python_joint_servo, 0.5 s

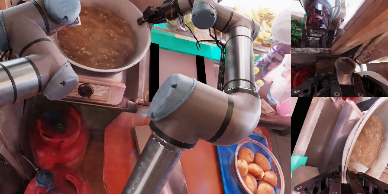R joints 85 -50 59 -90 -51 -39, 751 -69 312, -6 63 -77, -50 65 57, 12. L joints 52 -95 113 -110 -60 46, 518 244 346, 34 37 -87, 92 6 38, 35. Camera -3 -1 1065, 49 -17 -85, 19 -93 30
right.servo_j([1.480, -0.868, 1.021, -1.562, -0.898, -0.678])
right.gripper.move(0.012)
left.servo_j([0.915, -1.654, 1.966, -1.926, -1.039, 0.796])
left.gripper.move(0.035)

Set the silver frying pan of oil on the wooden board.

right.servo_j([1.472, -0.891, 1.037, -1.558, -0.898, -0.689])
right.gripper.move(0.000)
left.servo_j([0.897, -1.667, 1.961, -1.909, -1.037, 0.779])
left.gripper.move(0.000)
